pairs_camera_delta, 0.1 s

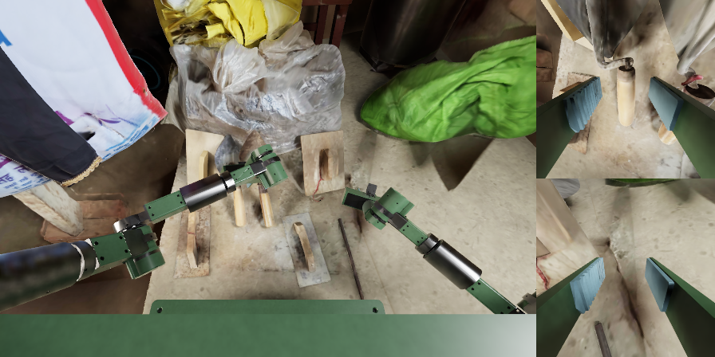R 342 56 900, 27 -17 95, 93 29 -22, 48. L -98 21 889, -30 31 90, 93 -10 34, 55. Base. Camera 875, 0 -58 -81

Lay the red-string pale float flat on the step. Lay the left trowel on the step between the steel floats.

R: position x=-1 y=-27 z=+10 rotation rx=+9.8 ry=+0.0 rz=-1.1 grip=-1 | L: position x=+0 y=+0 z=+0 grip=-1 | base forward=+0 left=+0 turn_left=+0.0
